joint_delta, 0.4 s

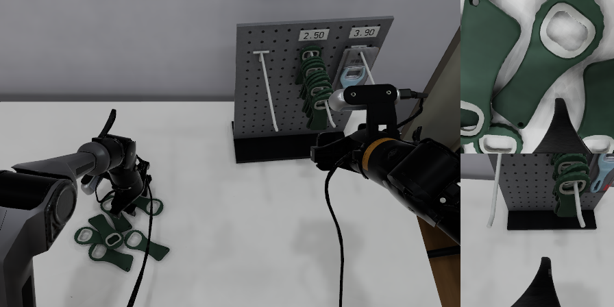R joints 36 75 -67 -28 49 43, 338 -164 353, 69 7 -72, 8 -100 -2, 68. L joints -10 131 -81 4 44 -81, 396 239 13, -3 1 -100, 93 -37 -3, 49. Camera 7 23 844, 53 -1 -84, -1 -100 1

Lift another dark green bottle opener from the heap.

R503495509493512505501 L500506497501493497499
